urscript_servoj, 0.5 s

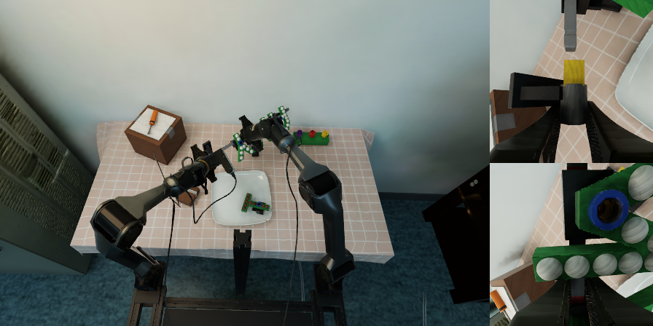R joints 29 122 -109 10 46 74, 481 -4 172, 44 39 -81, -62 -51 -59, 12. L joints -35 87 -55 49 27 -13, 371 127 170, 73 -5 -68, -61 -49 -62, 24. Camera -190 -1 1019, 54 -1 -84, 1 -100 2
servoj([0.5009, 2.1227, -1.8993, 0.1740, 0.8077, 1.2966]) # right
rq_move(225) # right
servoj([-0.6080, 1.5233, -0.9540, 0.8600, 0.4765, -0.2248]) # left
rq_move(194) # left

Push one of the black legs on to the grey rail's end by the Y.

servoj([0.5009, 2.1227, -1.8963, 0.1740, 0.8128, 1.2966]) # right
rq_move(255) # right
servoj([-0.6515, 1.5453, -0.9919, 0.8765, 0.5651, -0.3045]) # left
rq_move(255) # left
